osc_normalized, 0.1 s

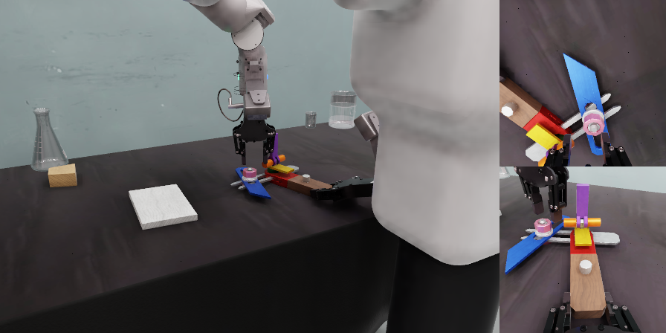R 352 -71 13, 90 28 -34, 30 -96 0, 42. L 466 30 62, 2 -4 -100, 41 91 -2, 40. Camera -321 454 366, 83 -44 -34, -46 -89 0

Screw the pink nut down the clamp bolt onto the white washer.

[0.000, 0.000, 0.000, 0.000, 0.000, 0.000, 1.00, -0.001, 0.004, 0.002, 0.008, 0.001, 0.224, -0.14]
